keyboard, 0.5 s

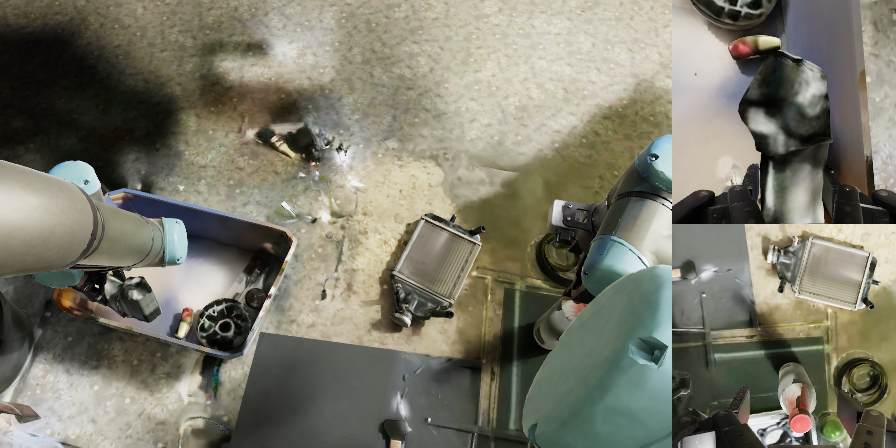R 375 859 344, -1 100 0, 26 0 97, 73. L -448 1096 405, -10 97 -23, -38 -25 -89, 52. Camera 1219, 0 89 45, 100 0 0

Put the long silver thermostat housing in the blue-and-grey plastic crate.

R> x1 L> d1 f55 x40
